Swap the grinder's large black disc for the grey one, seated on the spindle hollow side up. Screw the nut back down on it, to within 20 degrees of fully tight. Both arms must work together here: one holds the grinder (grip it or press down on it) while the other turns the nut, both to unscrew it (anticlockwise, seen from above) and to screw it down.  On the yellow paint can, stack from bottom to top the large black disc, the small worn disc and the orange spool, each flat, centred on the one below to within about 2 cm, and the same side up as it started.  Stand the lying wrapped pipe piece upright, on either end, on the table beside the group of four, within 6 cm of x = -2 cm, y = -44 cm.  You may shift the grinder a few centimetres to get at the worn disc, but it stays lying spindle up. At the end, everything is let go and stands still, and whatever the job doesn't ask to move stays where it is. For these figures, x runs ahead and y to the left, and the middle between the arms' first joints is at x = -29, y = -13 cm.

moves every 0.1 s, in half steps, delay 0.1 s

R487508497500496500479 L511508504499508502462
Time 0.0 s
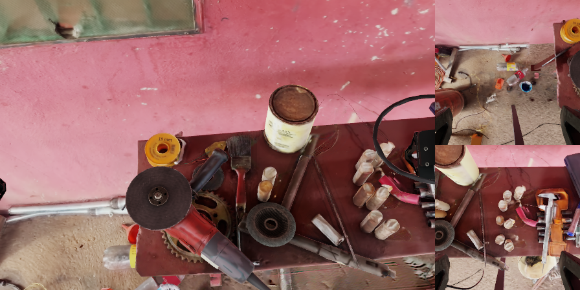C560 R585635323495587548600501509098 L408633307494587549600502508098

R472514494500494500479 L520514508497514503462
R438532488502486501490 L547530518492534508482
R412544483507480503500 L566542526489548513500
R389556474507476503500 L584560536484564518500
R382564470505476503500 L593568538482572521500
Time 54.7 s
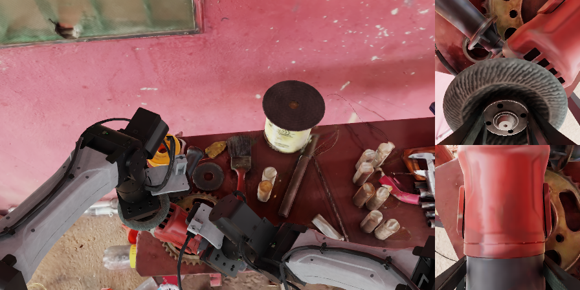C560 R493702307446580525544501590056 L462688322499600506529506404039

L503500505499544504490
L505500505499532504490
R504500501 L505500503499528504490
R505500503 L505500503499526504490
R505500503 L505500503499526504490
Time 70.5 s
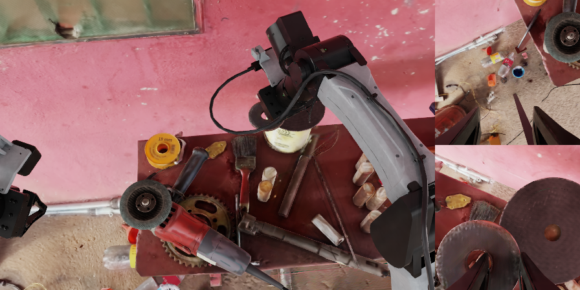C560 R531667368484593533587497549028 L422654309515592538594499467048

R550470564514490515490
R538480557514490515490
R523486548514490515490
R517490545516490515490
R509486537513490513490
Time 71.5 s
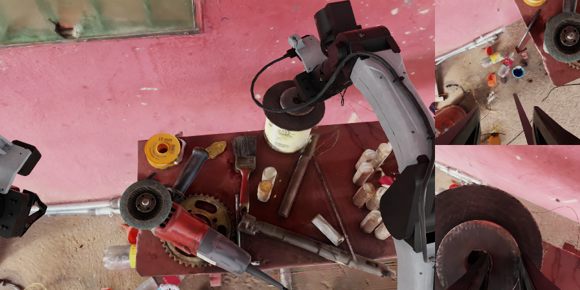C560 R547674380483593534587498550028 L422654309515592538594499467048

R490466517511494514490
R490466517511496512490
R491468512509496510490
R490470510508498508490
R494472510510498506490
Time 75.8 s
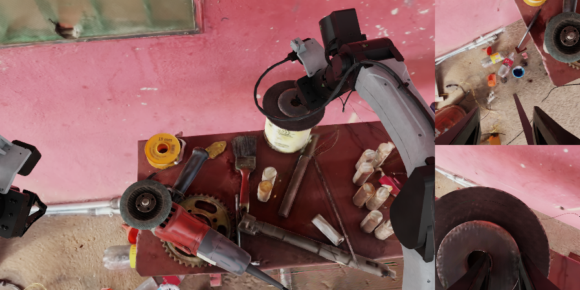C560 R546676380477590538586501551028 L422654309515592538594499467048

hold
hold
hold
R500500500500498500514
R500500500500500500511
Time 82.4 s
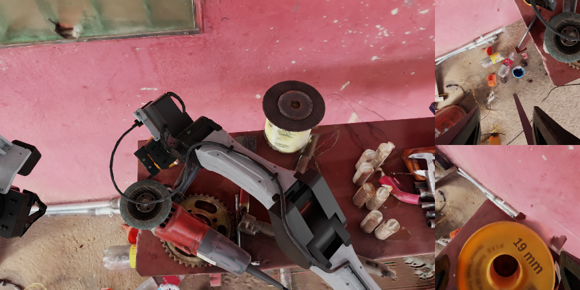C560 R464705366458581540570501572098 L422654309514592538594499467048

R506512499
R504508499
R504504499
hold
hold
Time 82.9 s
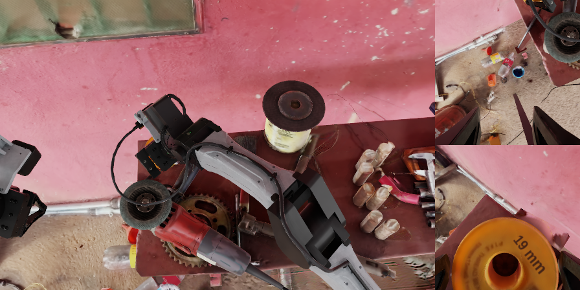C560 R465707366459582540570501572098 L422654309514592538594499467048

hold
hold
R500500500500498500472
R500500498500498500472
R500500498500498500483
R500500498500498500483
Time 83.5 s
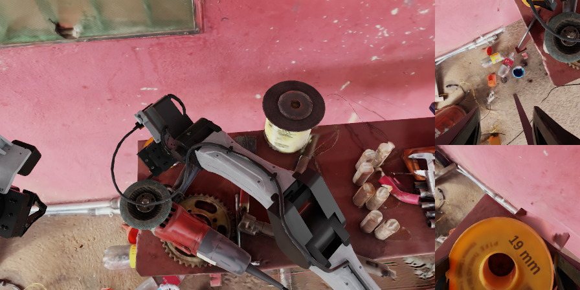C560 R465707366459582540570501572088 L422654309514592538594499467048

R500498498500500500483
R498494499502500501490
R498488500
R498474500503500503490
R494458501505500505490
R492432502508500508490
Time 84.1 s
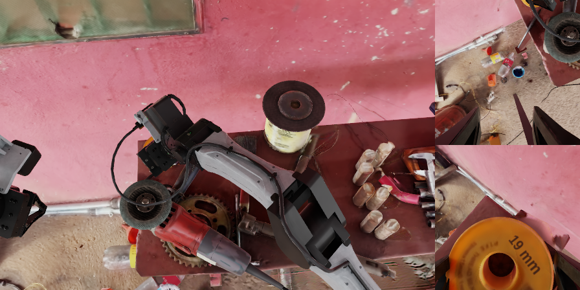C560 R464707366458581540570501572088 L422654309514592538594499467048

R488404503511500512490
R488368503516500515490
R489330505519500520490
R499296496519502520490
R511280487519504520490
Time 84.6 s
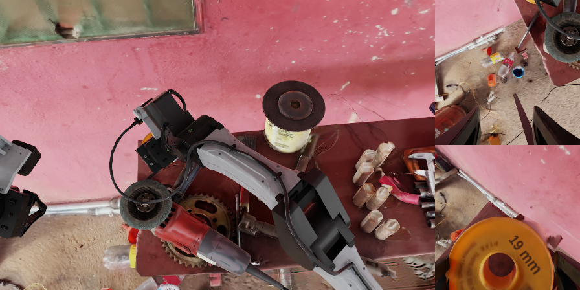C560 R465699366456580542570500572088 L422654309514592538594499467048

R530282481516506517490
R549290474511510514490
R574324481506512509490
R589348494506514507490
R610378516503516503490
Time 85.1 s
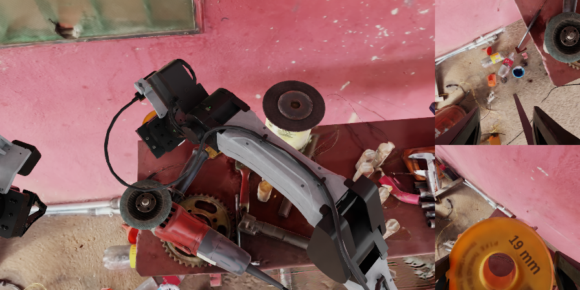C560 R472670360455578544571501571088 L422654309514592538594499467048

R628402528500518502490
R630416531500514500490
R629422526500510500490
R622424521502508501490
R619426520505506503490
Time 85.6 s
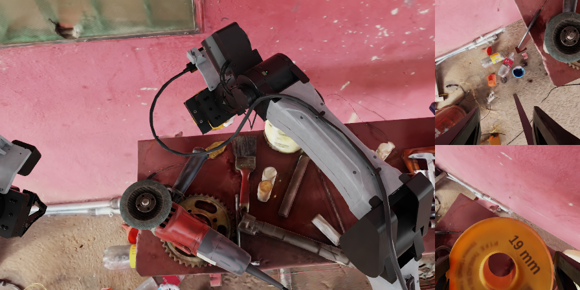C560 R499662366466583544579500561088 L422654309514592538594499467048

R622434521505506505490
R622446523507508504490
R618458522507508504490
R612464523510508506490
R590470524512504507490
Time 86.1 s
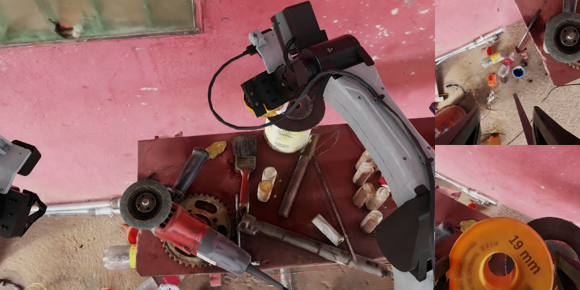C560 R526661373472585544585501553088 L422654309514592538594499467048

R574476520512502507490
R548484512512498506490
R530486507512496506490
R515478505512496506490
R509466504512496507490
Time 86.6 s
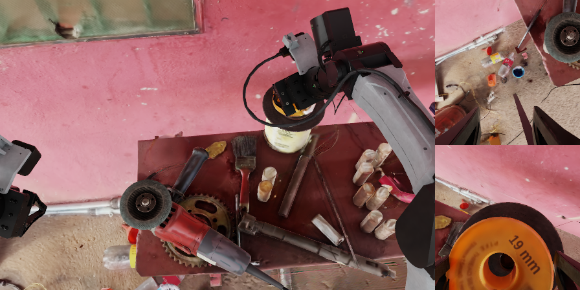C560 R539669377473585545587501550088 L422654309514592538594499467048

R505452503514498507490
R502448501514498507490
R502444500513498505490
R502442500513498505490
R502442500513498505490
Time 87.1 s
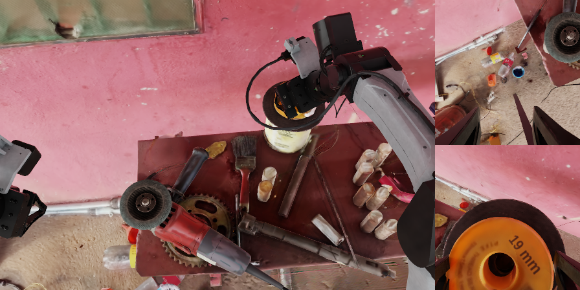C560 R540671378472585545586501551088 L422654309514592538594499467048

R502442500513500505490
R500448500512500506490
R500468502507500504490
R499490504
R499500504
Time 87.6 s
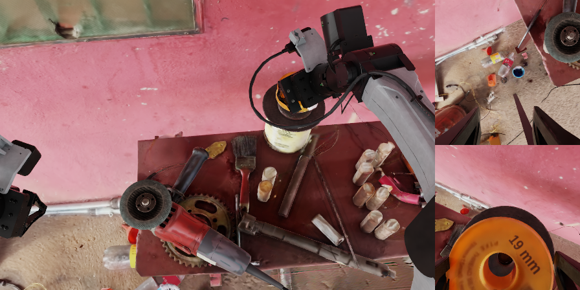C560 R540664377470582549586500551088 L422654309514592538594499467048

R499502504
R499502504
R499502504
R499502504
R499502504
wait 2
R499502502
R500506502
R500508500
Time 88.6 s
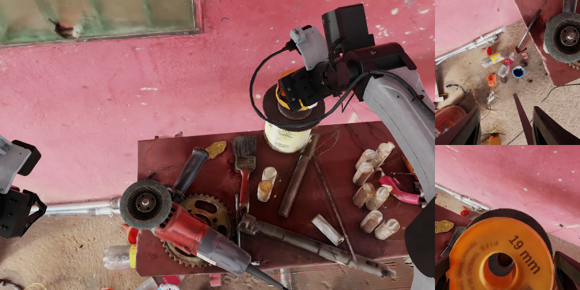C560 R540663378470581550586500552088 L422654309514592538594499467048

R500508500
R500514500
R502522500
R504536499
R506554492
R509560486491500498490
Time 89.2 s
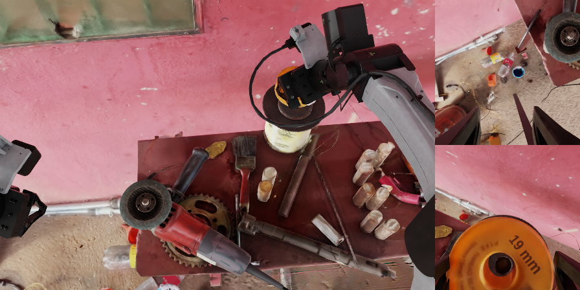C560 R540663380469579552586500551088 L422654309514592538594499467048

R507550486491500498490
R505536487493500497490
R504530489
R503528487493500497490
R503526487493500497490
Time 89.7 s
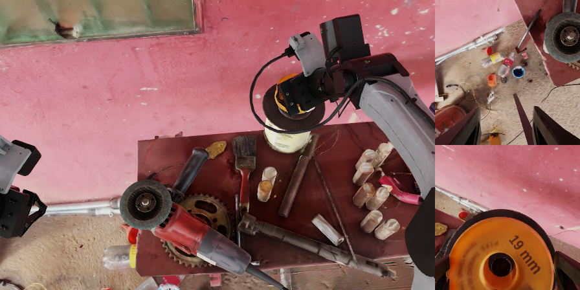C560 R541668379469580551586500551088 L422654309514592538594499467048

R503526487493500497490
R503526487493500497490
R503526487493500497490
R504518489
R503508493
hold
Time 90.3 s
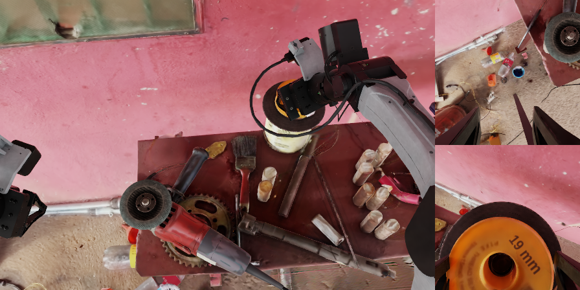C560 R541671378470582549586501551088 L422654309514592538594499467048

hold
hold
R500500498500500500514
R500500498500500500511
R500500498500500500509
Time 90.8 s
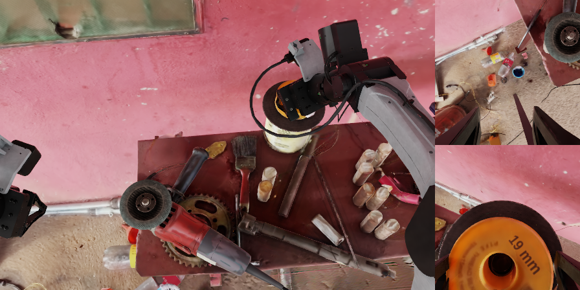C560 R541672378470582549586501551093 L422654309514592538594499467048

R500496500
R500494500
R500494502
R502488500
R501482498
R504462493
R507444488
R516424472506498501500
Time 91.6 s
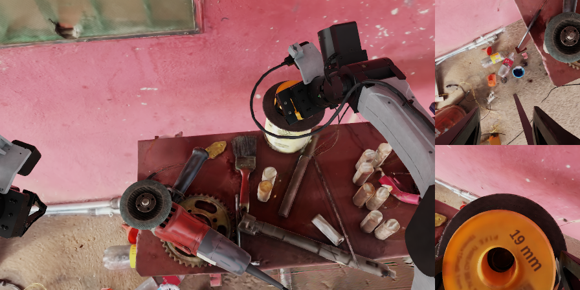C560 R541673376471584546586502551098 L422654309514592538594499467048

R523408458511496502500
R537418422508494500500
R544446389504492499500
R543494367497490497500
R538526362493488497500
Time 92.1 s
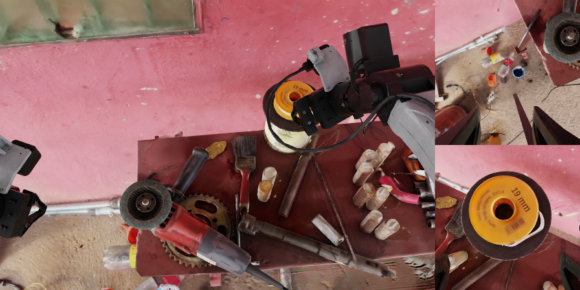C560 R548662361471583547585500552098 L422654309514592538594499467048

R531548366493486497500
R528556372495486497500
R524562373497486497500
R523566378497486497500
R518578393498488499460
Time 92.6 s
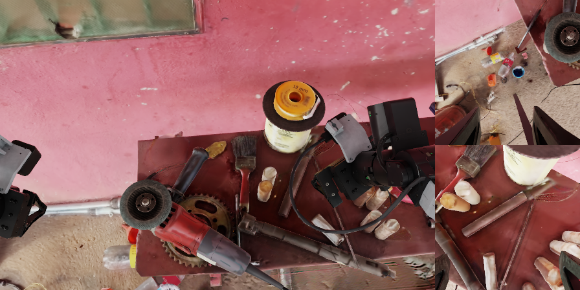C560 R556675331471587540582500558098 L422654309514592538594499467048

R516588408498488499460
R507590435496490499466
R504586456496490499484
R499558478496494501493
R499538486
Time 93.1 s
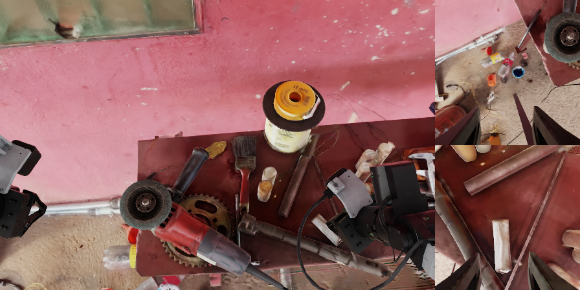C560 R559693316471588537578500562043 L422654309514592538594499467048

R497516497
R497510497
R497508497
R498506499
R498506499
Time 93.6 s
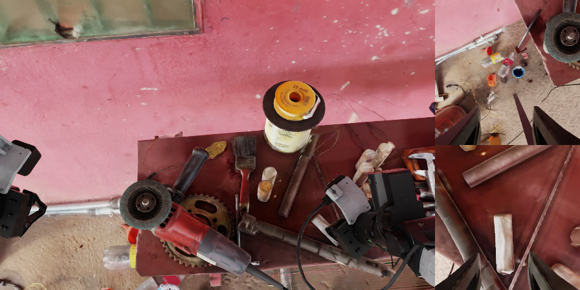C560 R559696315471588537578500563043 L422654309514592538594499467048

R496504499
R498504499
hold
hold
hold
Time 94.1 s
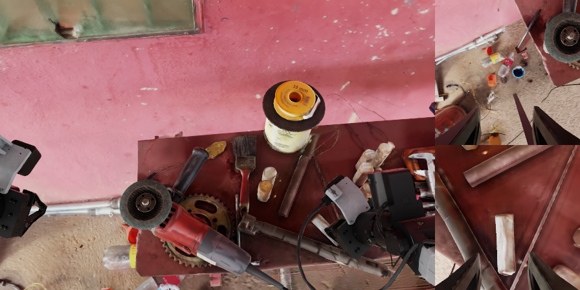C560 R558696315470589536578501563043 L422654309514592538594499467048

hold
R497506503500498498495
R493514506500498498495
R488526509500496498500
R486536509500496498500
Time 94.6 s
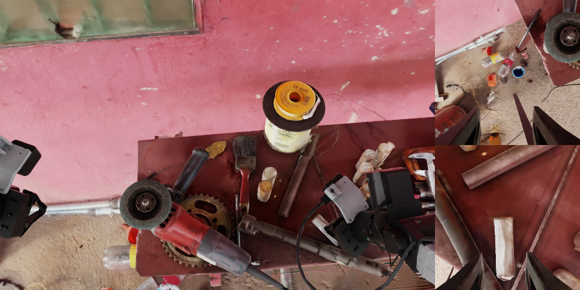C560 R558698316470588536577501563039 L422654309514592538594499467048

R486536503
R489530498
R493522497
R496520499
R495516497
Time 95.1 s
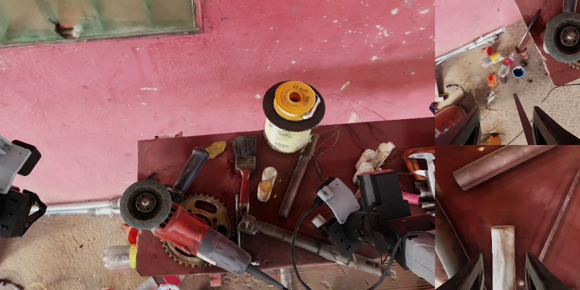C560 R557704318469588535576501565039 L422654309514592538594499467048

R495512497
R495506497
R498504499
R498502499
R498502499
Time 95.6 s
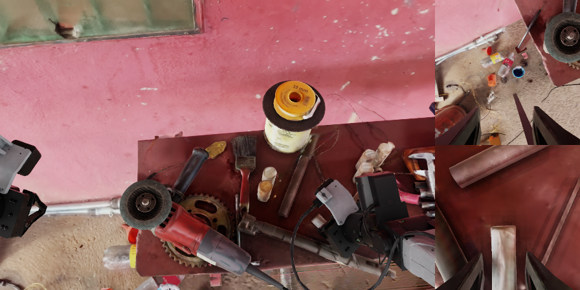C560 R556706317469588535576501565039 L422654309514592538594499467048

hold
R498502499
hold
hold
hold
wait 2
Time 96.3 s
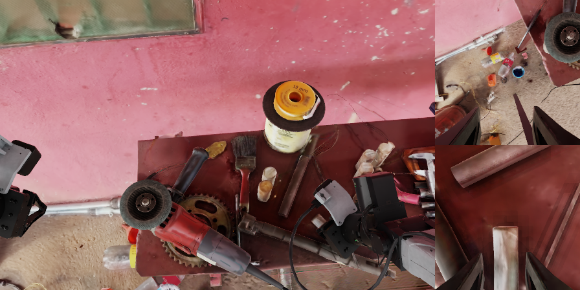C560 R556706317469589535576501565039 L422654309514592538594499467048

hold
hold
R500500500500498500486
R500500500500498500486
R498500500500498500494
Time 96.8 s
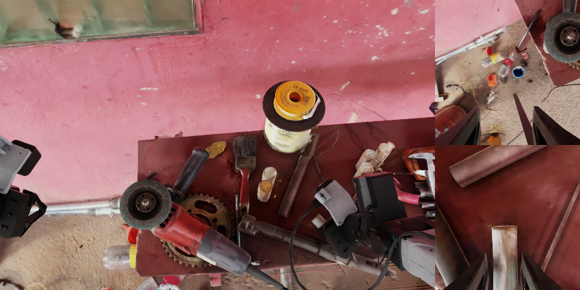C560 R556706317470589535576501565028 L422654309514592538594499467048

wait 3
R498500500
R498506500
R498514500
R500522498
R501522496
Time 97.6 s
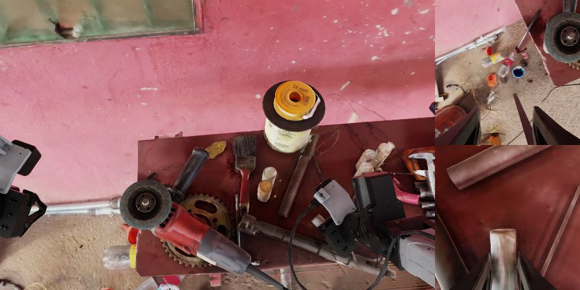C560 R556707318470588536576500565025 L422654309514592538594499467048

R501518496
R499510496
R499506496
R499504496
R499502496
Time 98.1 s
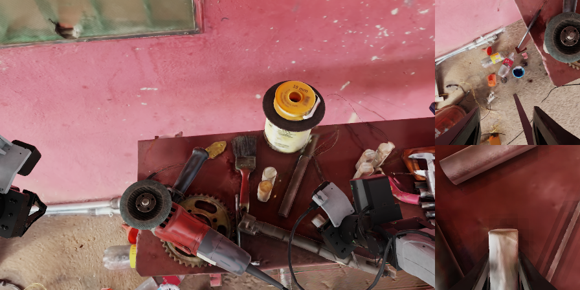C560 R556710318470589535576500565025 L422654309514592538594499467048

R501502496
hold
R500502498500500502489
R500500498500500502489
R500500500500500502494
R500500500500500500494
R500500500500500500494
R494500501500492500504
R491498504500482500500
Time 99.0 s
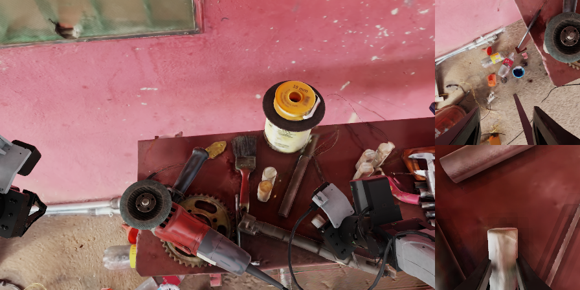C560 R556710318470589535576500566020 L422654309514592538594499467048

R478498511500462500500
R469496517499444502500
R461496519499432502500
R459494520502428501500
R465494516504438501500
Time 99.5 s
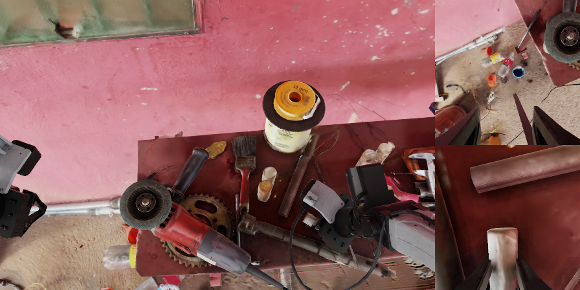C560 R551710320461589524555502583020 L422654309514592538594499467048

R473494515504450501500
R484494510504468501500
R488494509504480501500
R494494508502490501500
R494494508500494502500
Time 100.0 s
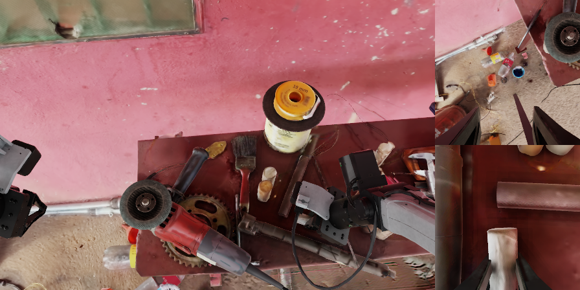C560 R548710321456589515534500594020 L422654309514592538594499467048

R494496508499496502514
R494494508499498502513
R496494507500498502508
R496490511
R498492509
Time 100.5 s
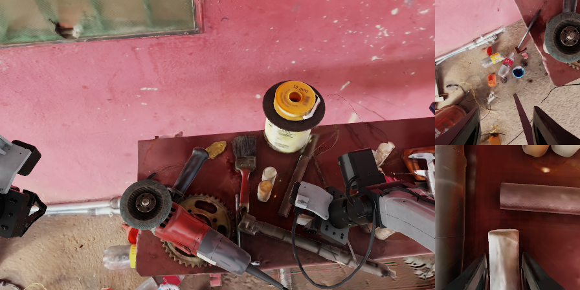C560 R547710321456589513531501595032 L422654309514592538594499467048

R499496504
R504500499501502506500
R506502499503502512500
R509506494508500525500
R516514488510500535500
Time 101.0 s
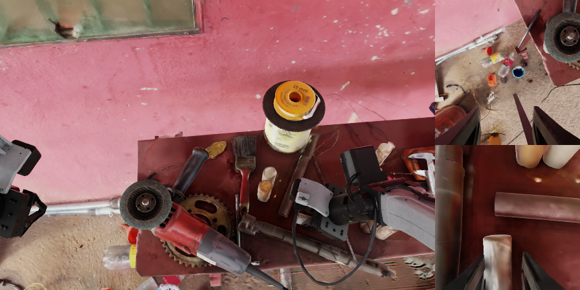C560 R547709323452586516531500595033 L422654309514592538594499467048

R513516476506498534500
R505510476505496530500
R499508478501496520500
R497508480498498511500
R498508482497498505500
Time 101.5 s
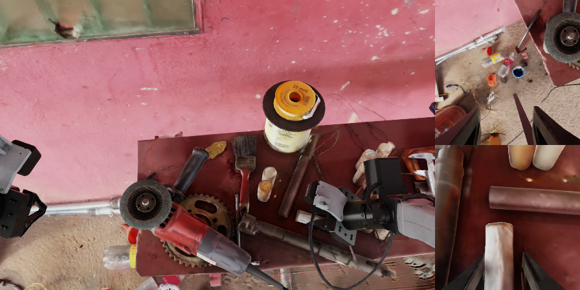C560 R549709323438575521531499595033 L422654309514592538594499467048

R500510484
R503510485
R503510485
R504510489
R503506493
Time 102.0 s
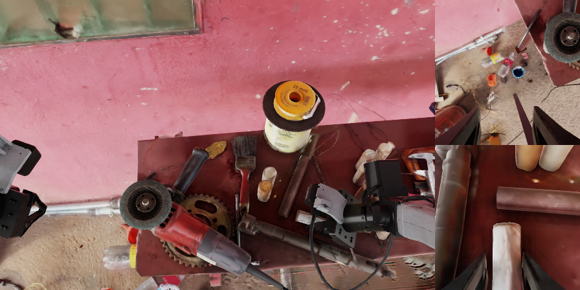C560 R548710321436575520530501595033 L422654309514592538594499467048

R503502497
hold
hold
hold
hold
R500500500500500500477
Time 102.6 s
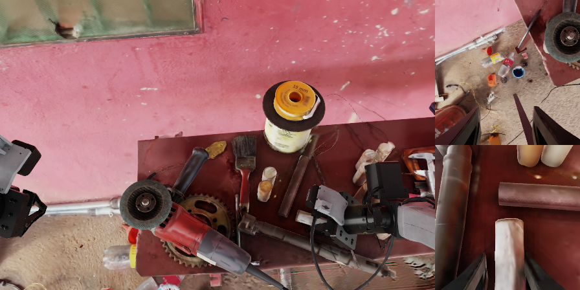C560 R549710321437575520531501595033 L422654309514592538594499467048

R500500500500500500477
R500500500500500500490
R500500500500500500491
R500500500500500500491
R500500500500500500491
R498496500
R498492500
R494476501
R493460504
